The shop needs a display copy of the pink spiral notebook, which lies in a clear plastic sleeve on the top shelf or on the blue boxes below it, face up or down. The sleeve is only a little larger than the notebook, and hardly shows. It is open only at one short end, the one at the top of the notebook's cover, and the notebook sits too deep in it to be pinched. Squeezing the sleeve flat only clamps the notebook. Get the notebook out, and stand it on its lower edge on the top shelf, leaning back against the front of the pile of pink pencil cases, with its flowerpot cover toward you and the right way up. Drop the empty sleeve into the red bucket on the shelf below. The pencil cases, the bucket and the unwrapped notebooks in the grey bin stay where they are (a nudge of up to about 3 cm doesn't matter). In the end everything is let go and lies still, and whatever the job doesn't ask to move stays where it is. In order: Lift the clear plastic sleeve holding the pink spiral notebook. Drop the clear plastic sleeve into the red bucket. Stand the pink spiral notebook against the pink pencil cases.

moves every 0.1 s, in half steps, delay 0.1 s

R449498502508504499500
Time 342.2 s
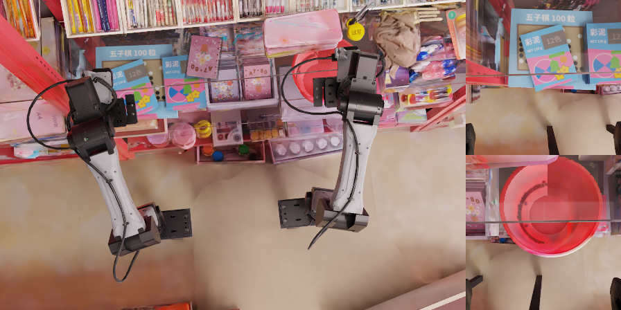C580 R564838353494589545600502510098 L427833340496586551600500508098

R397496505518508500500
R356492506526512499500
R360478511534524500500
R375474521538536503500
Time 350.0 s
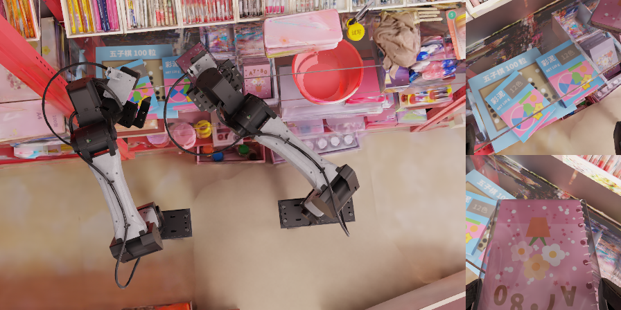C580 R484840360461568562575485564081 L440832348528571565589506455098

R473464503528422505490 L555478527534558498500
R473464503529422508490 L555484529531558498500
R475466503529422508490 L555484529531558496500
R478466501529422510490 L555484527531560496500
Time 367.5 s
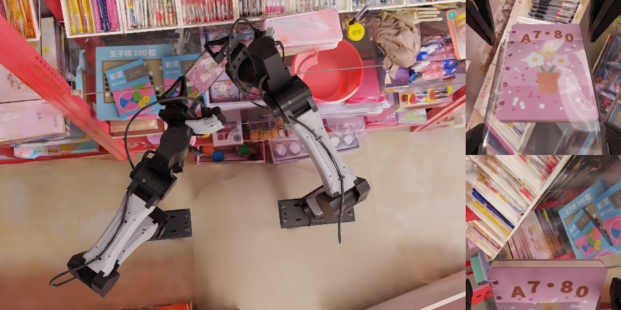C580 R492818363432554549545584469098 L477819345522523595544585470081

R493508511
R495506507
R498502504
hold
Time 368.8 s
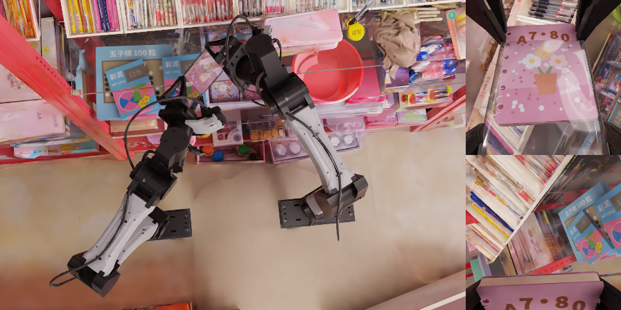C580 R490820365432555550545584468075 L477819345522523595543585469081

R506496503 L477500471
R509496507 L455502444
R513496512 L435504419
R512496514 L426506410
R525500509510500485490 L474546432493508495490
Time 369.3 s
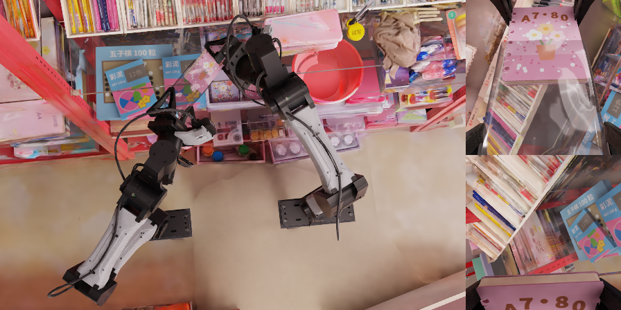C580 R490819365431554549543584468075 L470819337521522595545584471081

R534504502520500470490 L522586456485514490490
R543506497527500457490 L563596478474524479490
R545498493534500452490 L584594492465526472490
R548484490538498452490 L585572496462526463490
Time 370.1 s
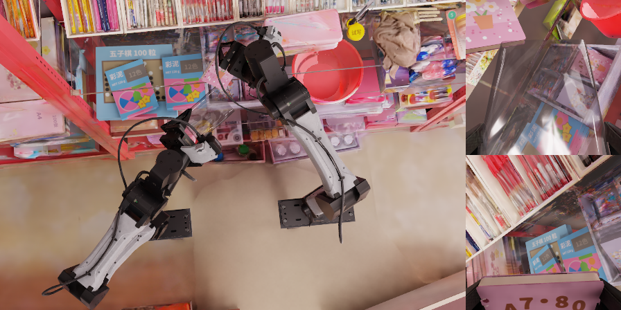C580 R500821367452562562570570484075 L481838330543535583554564446081

R594494485536496450490 L610558487463538453490
R600498492537498448490 L623550501469522454490
R603498501539500448490 L635544513475508455490
R600492502540498451490 L644536528481492457490
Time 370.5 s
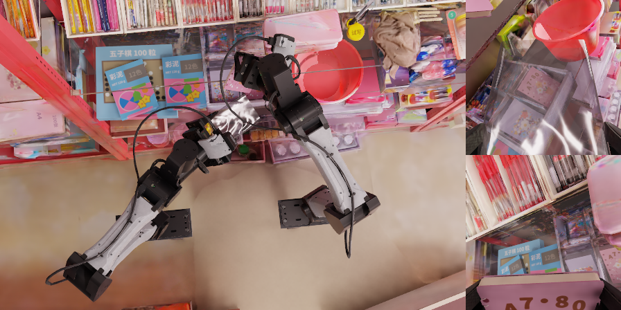C580 R513821364464561571585552498075 L500852330564540565554537424081

R598484504542498453490 L634526545487476460490
R596478506544496453490 L624518558491464461490
R594476506544496453490 L621502563495458459490
R592478505544496451490 L625490568497456457490
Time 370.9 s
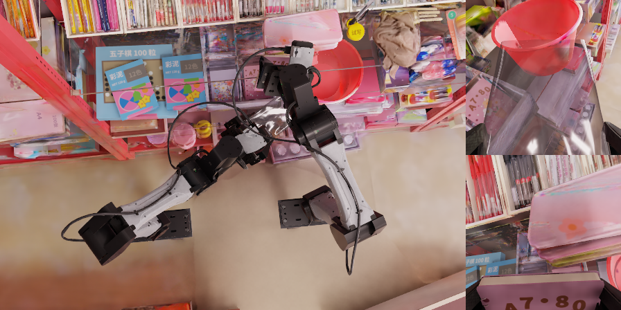C580 R528823364477556580595531505075 L522866333565543563560521423081

R590476505544496451490 L625484568499456456490
R574474505540494457490 L602484557499462460490
R558472505537494464490 L579490546498468468490
R528470505527492477490 L541484529501476478490
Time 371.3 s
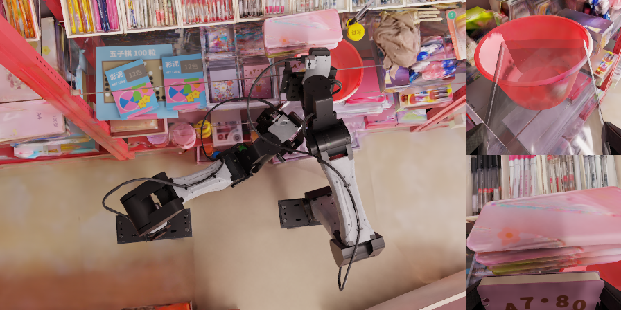C580 R542824364488548587599510508075 L541870341560537571574509433081

R510474503520492488490 L518482516502484486490
R498474504515492496490 L503488506503492492490
R498480502512494498490 L504492502502494496490
R498482500510496499490 L504496500
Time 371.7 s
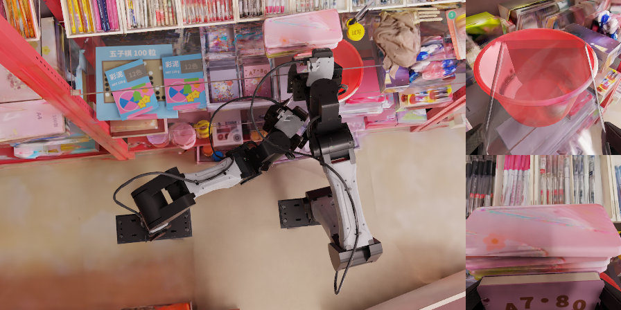C580 R546822364491542590599500510075 L545868345557532576580501440081

R498486498508496501490
R500486498508498501490 L504500500
R500488498 L504500500
R500494500
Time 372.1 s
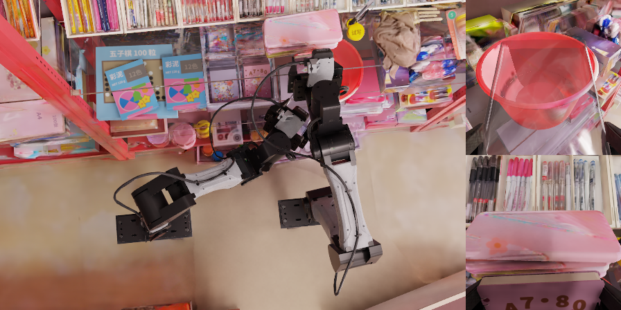C580 R545821364489539591599499512075 L545867345556531577581501441081

hold
hold
hold
hold
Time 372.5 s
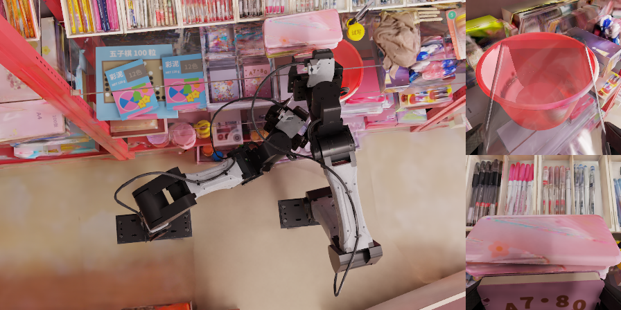C580 R545819364489537592599499512075 L546867345555531577581501441081

hold
R499502522500508500490 L514502520506500503490
R501502544504516500490 L527502540511498505490
R493508560502516498490 L538502555517496508490
R488510563502516500490 L537500561521494509490
R492512549502512500490 L530494568523492509490
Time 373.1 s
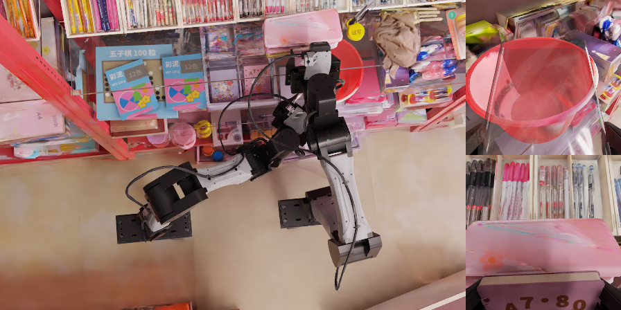C580 R544822370493539592600498509075 L552869349555529578581506441081

R498498534506510503490 L527490572525490507490
R502498520506508503490 L529490572525490507490
R500508518502506502490 L530492570523490509490
R500516514500506500490 L521494559521492509490
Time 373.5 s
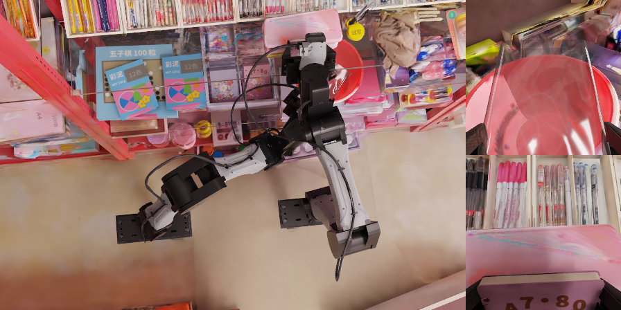C580 R543824375495538592600497506075 L559869359551522583582515445081

R501518510498506500490 L514494550517494508490
R503514506498506500490 L502494532511494505490
R501514504496504500490 L495494522508496503490
R501516504496504500490 L490496513
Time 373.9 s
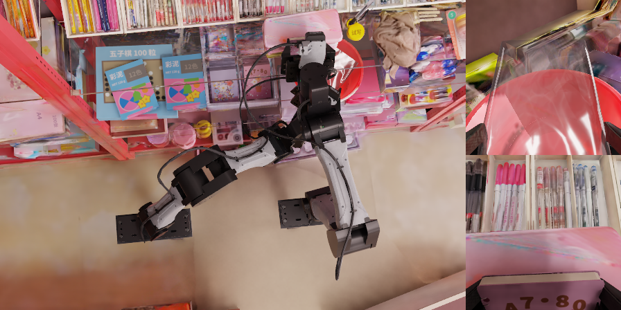C580 R543824377496536593600498506075 L563868365549517586583521448081

R501516504496504500490 L491500511
R501516504496504500490 L491502511
R502516502494504499490 L491502511
R500514502494504499490 L491504509
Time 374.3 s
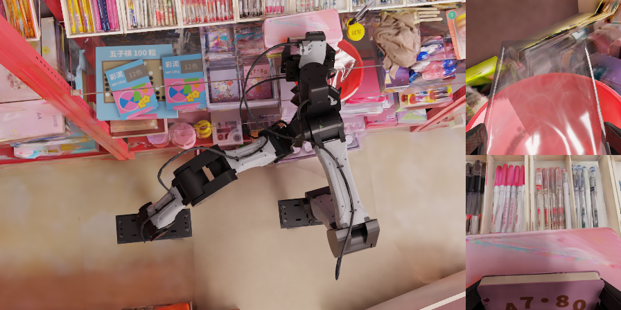C580 R543824377496536593600498505075 L563868365549516586583522449081

R500514500494502499490 L493506505
R500514500494500499490 L498506502
R500514498494500499490 L500506498
R500514498494500499490 L500508498
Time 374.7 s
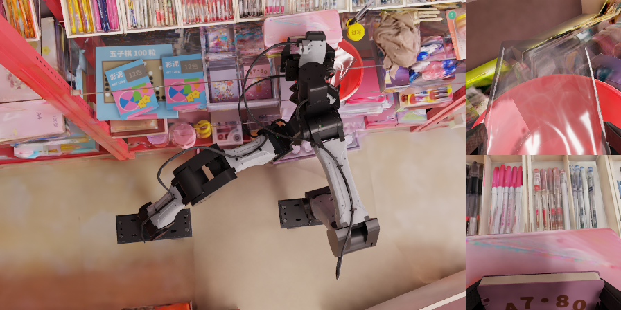C580 R544824377497536593600498503075 L562867367548515586584522450081

R500514498494500499490 L500508498
R500514498494498497490 L500506498
R498514498494498497490 L498506498
R498512498494498497490 L498504498
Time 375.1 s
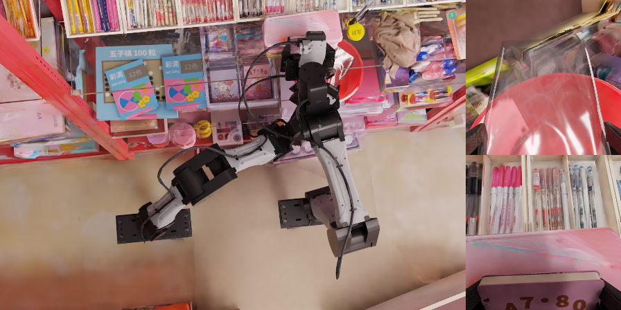C580 R544824377498536593600499503075 L562868367548515586584522450081

R498512498494498497490
R498512498494498497490
R498512498
R498512498
R500512498
R500510496
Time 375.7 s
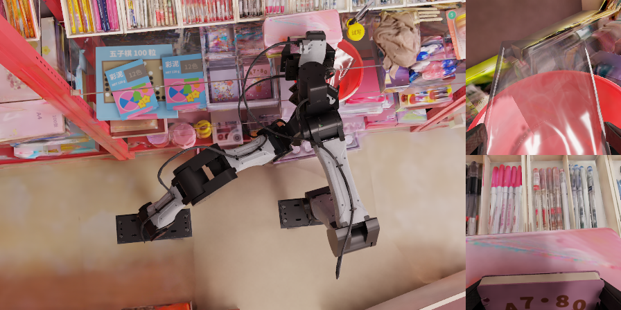C580 R544824377498536593600498503075 L562869366548516586583523450081

R500508498
R498508498
R500508498
R500506498
R500506498
R498508498
R498506498
R500508498
R500508498
R500506498
R498508498498500500525 L502496500500500500518
R498508498498500500525 L502498500500500500518
R500496502502500502517 L502498500500500500514
R499472508511502505500
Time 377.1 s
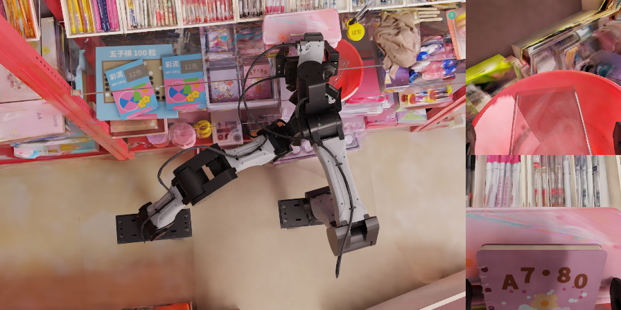C580 R544830376498544590600496504098 L562869366548516586583523450098

R499462508515502506500
R499462508515502506500
R503450476515502506500 L484492470
R507438444515502506500 L465486439
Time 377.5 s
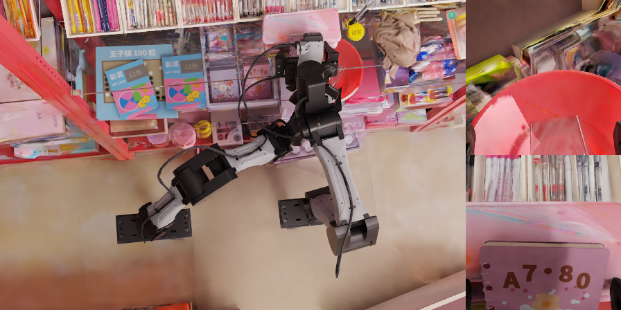C580 R544831376498544590600496504098 L561869366548516586583523450098

R509428414513502506500 L448476415
R515420399515504506500 L450448403503500492500
R519430414513506506500 L459434420506498487500
R521438432511508505500 L463444441506496487500
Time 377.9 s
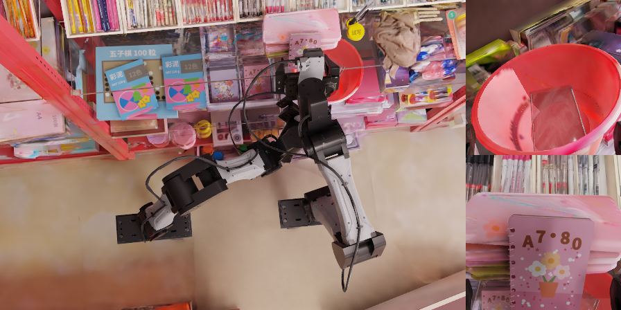C580 R543826364495543590600495508098 L554870353548520585581526448098

R519448460511510505500 L475464471503494490500
R517454480511510507500 L484482486501494492500
R515456492513510508500 L491486495501496494500
R513452496515510508500 L493486495501498494500
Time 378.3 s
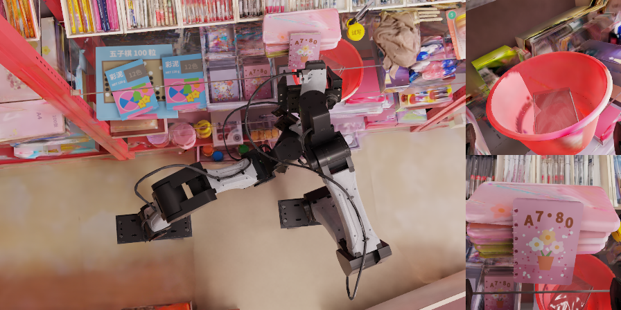C580 R544825358495545589600494508098 L551866348548517586582525449098

R510448497517508508500 L495486495501498494500
R510446499519508508500 L495484495501498494500
R508454499517506508500 L495484495501498494500
R506466501513504506500 L497484496
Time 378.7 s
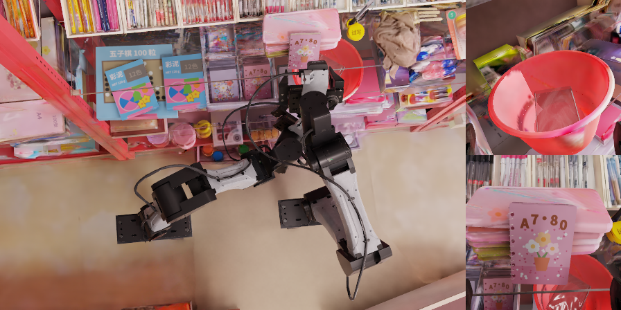C580 R545822357497543590600495505098 L551866348547517586583524450098

R502476502509502505500 L498490498
R500486504506500503500
R500494502
L500504500
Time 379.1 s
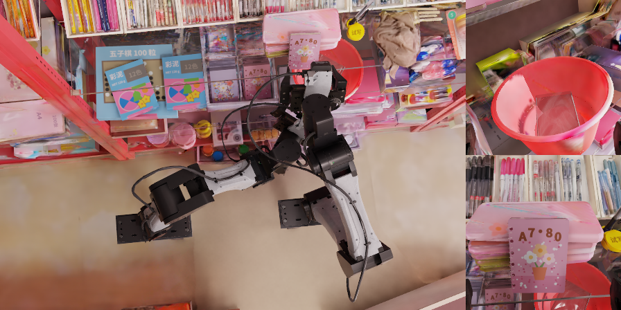C580 R545818357498538592600498504098 L550864348547516587584522450098

L500504500
L500504500
L500504500
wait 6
R494516533484500500500
R490530567469500502500
R489528601468502502500
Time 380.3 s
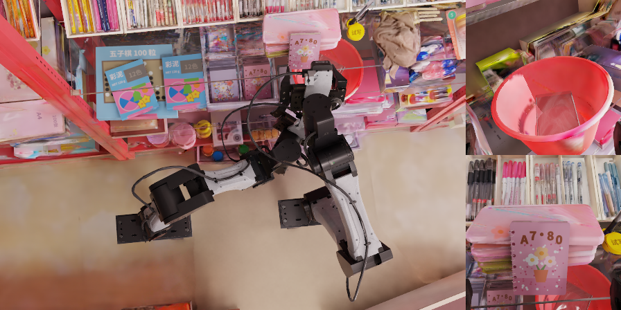C580 R545816359497538592600498504098 L550864348547516587584522450098

R488540617466504502500
R491550586474502501500
R497544554484502502500
R505536525492502503500
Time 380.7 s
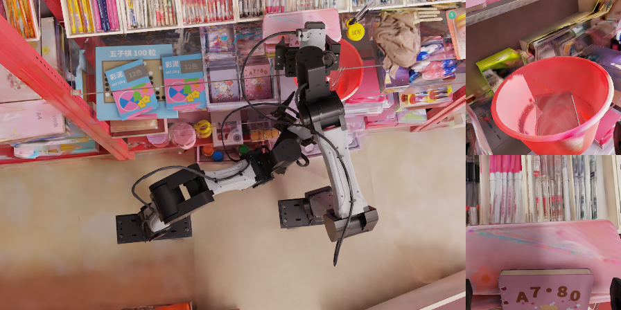C580 R543822377499552585600498503098 L550864348547516587584522450098

R505534523494502501500
R504532519494502501500
R502532514492502499500
R501530510492502499500
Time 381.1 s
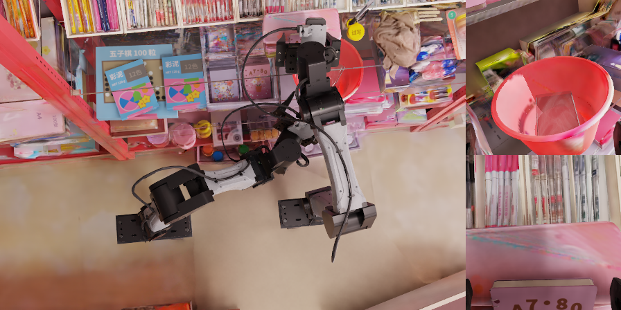C580 R543823379498553585600499502098 L550864348547516587584522450098

R503528508492502499500
R503528508494502499500
R503526506494502499500
R503524506494502499500
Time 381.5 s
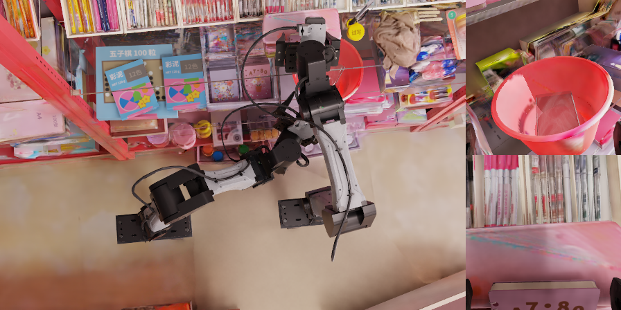C580 R543824380499554584600499502098 L550864348547516587584522450098

R501516504
R502508502
R500504498
hold
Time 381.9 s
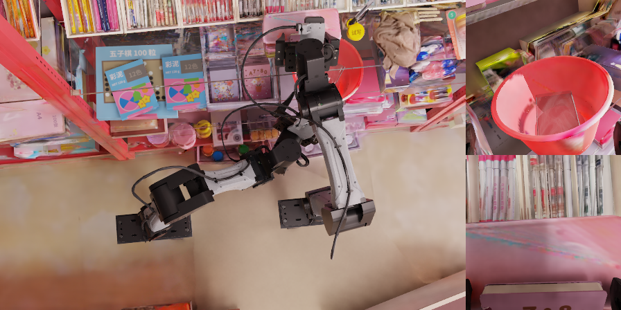C580 R544827380499555583600498502098 L550864348547516587584523450098

hold
hold
hold
R500502498500500500465
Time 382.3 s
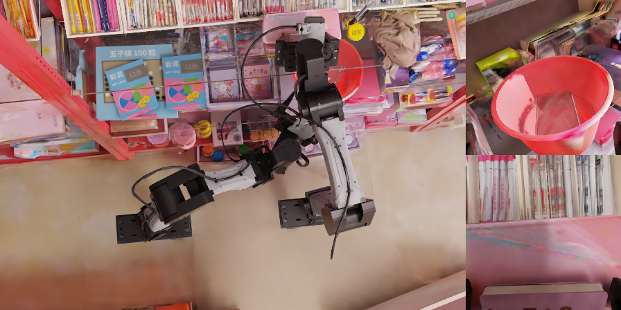C580 R544827380499555583600499502098 L550864348547516587584523450098

R500502498500500500465
R500500498500500500481
R500500496498500500489
R500500496498500500489
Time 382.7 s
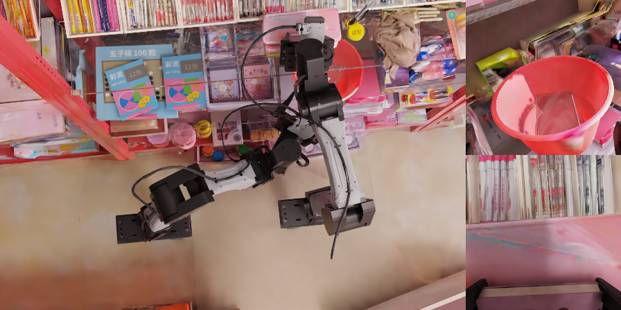C580 R543827381499555583600499502075 L550864348547516587584523450098

R500500496498500500489
R501476504516500500490
R501452510534502500490
R501452504542500501490
R500454500544500499490
R500468500536502498490
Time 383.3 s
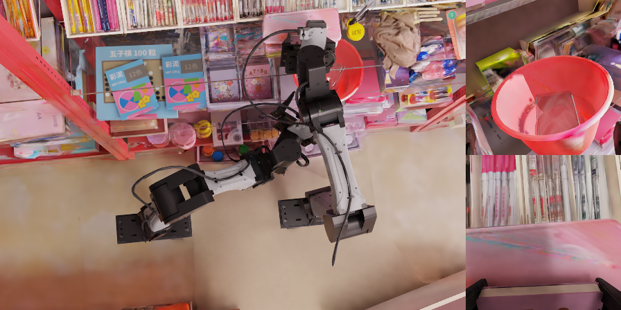C580 R544826380499549587600500501075 L550864348547516587584523450098

R500482500529502497490
R499492506520502498490
R501498508512502498490
R499500508506502497490
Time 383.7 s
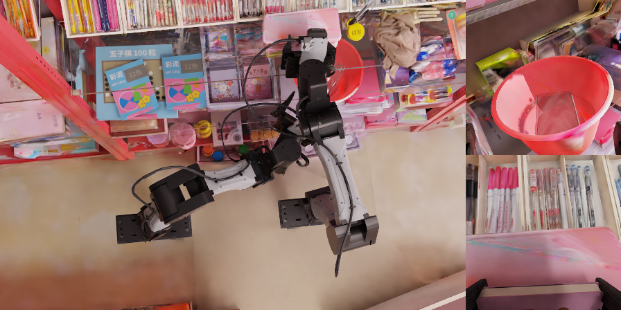C580 R544824379499535593600500501075 L550864348547516587584523450098

R499502508
R499502506
R499502506
R499502506
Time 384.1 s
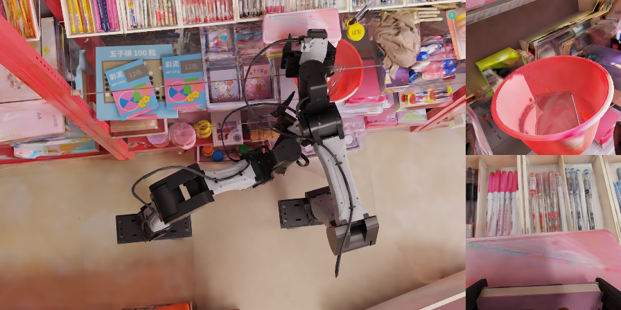C580 R544824379499534594600500501075 L550864348547516587584523450098

R499502506
R499502506
R500502504
R500502504
R500504502
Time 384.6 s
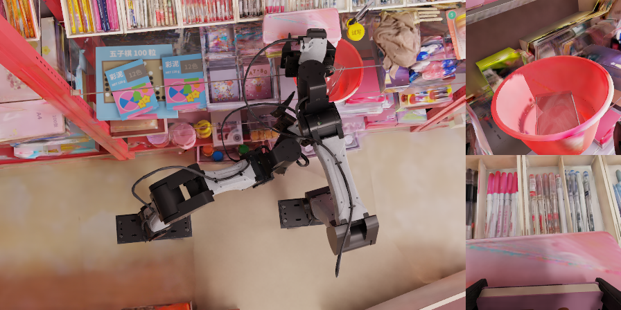C580 R544824379500533594600499501075 L550864348547516587584523450098

R500504502
hold
hold
hold
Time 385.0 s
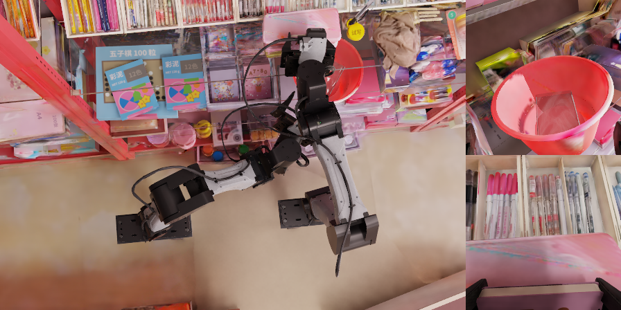C580 R544824380500533594600499500075 L550864348547516587584523450098

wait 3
R500504500498498500525
R500504500498498500525
R498502498500498500517
R497492496
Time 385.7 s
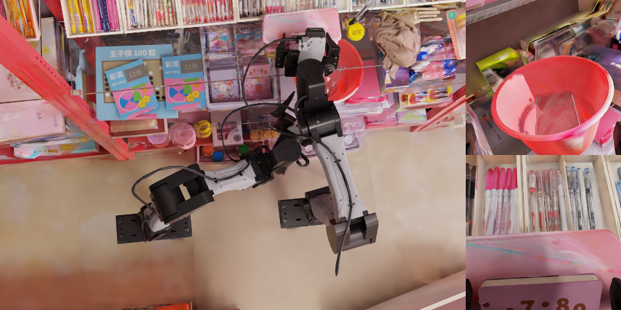C580 R544826380500535594600498501098 L550864348547516587584523450098

R499486496
R500486498
R500474466
R500462434
R506454406
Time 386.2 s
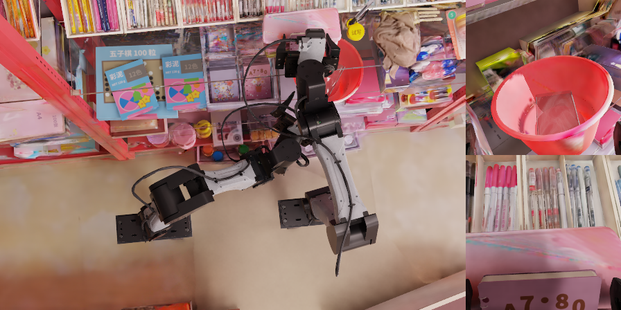C580 R544826379500535594600498501098 L550864348547516587584523450098

R507458396
R513476415496506501500
R514490435492508501500
R514496465492510499500
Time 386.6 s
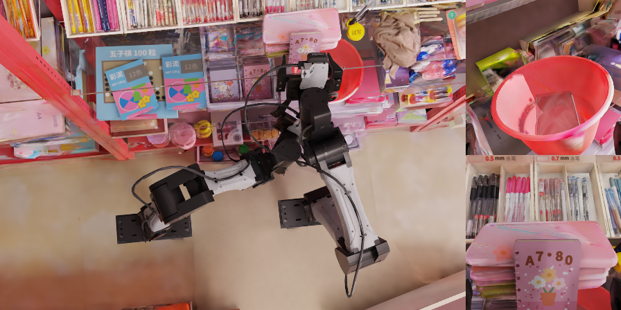C580 R543817364496530595600498505098 L550864348547516587584523450098

R514494482496508500500
R513490492500508502500
R513486496501508504500
R511482495503506504500
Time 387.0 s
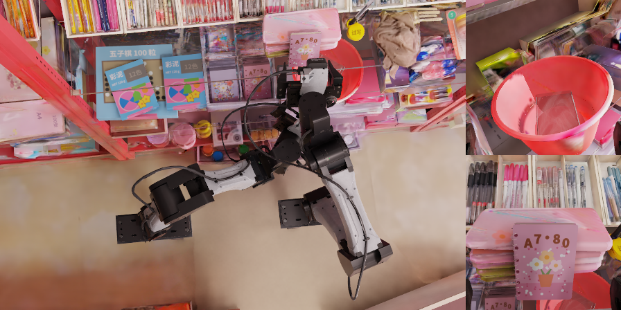C580 R544819360497535594600497504098 L550864348547516587584523450098

R510482497503506504500
R508482497504504502500
R504486499
R502492498
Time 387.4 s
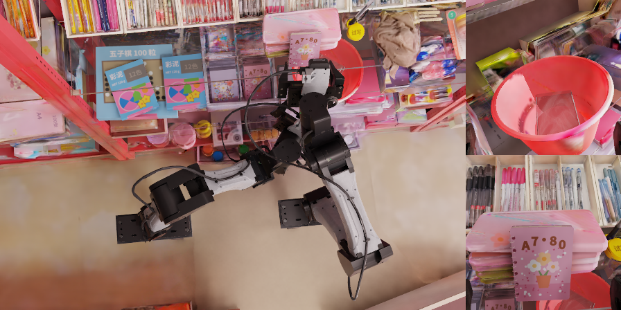C580 R544818360498534594600498502098 L550864348547516587584523450098

hold
hold
hold
hold
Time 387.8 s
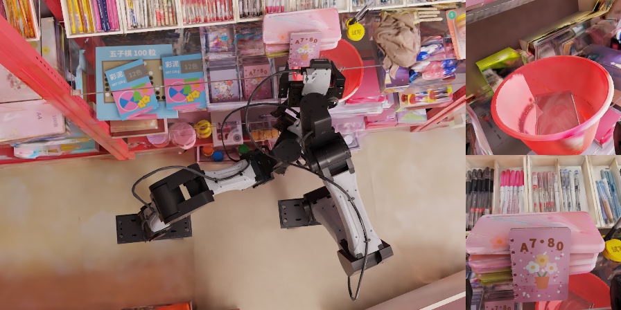C580 R545817360499534594600498502098 L550864348547516587584523450098

hold
hold
hold
hold
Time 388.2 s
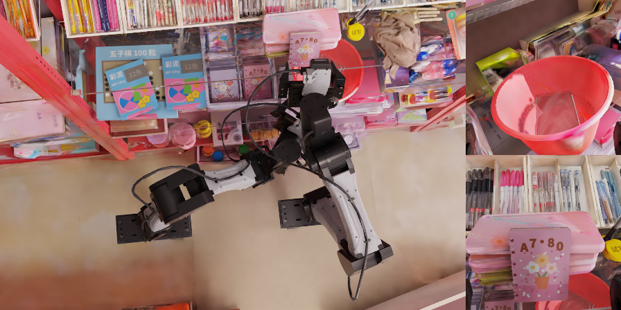C580 R545817360499534594600498502098 L550864348547516587584523450098

hold
hold
hold
hold
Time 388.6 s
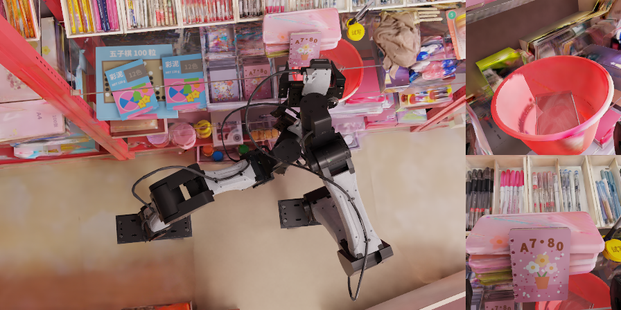C580 R545817360499534594600498502098 L550864348547516587584523450098

hold
hold
hold
hold
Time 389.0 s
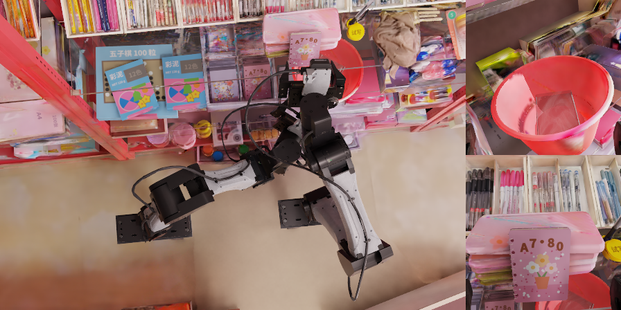C580 R545817360499534594600498502098 L550864348547516587584523450098

done
